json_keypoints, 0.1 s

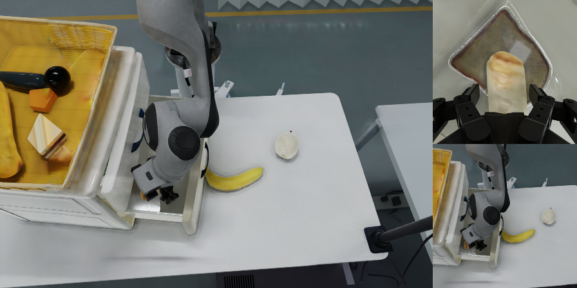R 642 -10 54, 0 -35 -94, -76 -61 23, 68. Camera 909 195 865, -47 -5 -88, -11 99 1
{"arm": {"points": [642.6, 31.5, 166.1, 675.6, 17.2, 43.5, 608.9, -37.0, 63.6]}}

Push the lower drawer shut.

{"arm": {"points": [642.2, 37.9, 197.9, 675.8, 29.3, 74.8, 609.6, -26.2, 92.2]}}
